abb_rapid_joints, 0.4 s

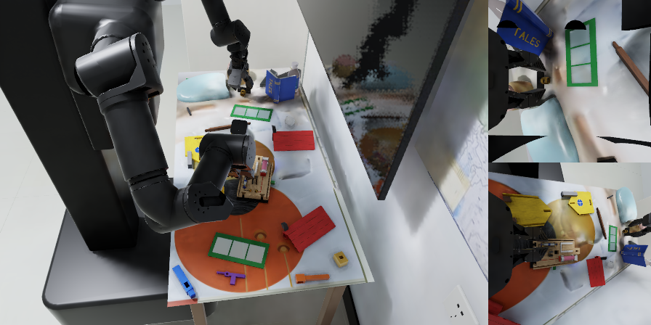R joints -23 -48 67 -124 -28 53 11, 273 -35 93, 13 48 -87, 97 -25 0, 17. L joints -97 66 -156 -98 -7 30 -31, 319 540 57, 14 37 -92, -93 36 0, 51. Camera 194 -895 1032, 7 70 -71, 100 -9 0
T_ROB_R: MoveAbsJ [-22.7,-48.4,66.6,-124.3,-28.3,53.5,10.6], vmax, fine, tool0;
T_ROB_R: g_MoveTo 16.6;
T_ROB_L: MoveAbsJ [-97.5,66.0,-156.2,-98.2,-7.1,29.6,-31.1], vmax, fine, tool0;
T_ROB_L: g_MoveTo 50.6;

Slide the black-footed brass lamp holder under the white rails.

T_ROB_L: MoveAbsJ [-90.7,62.4,-153.4,-90.6,-3.6,26.8,-27.1], vmax, fine, tool0;
T_ROB_L: g_MoveTo 51.2;
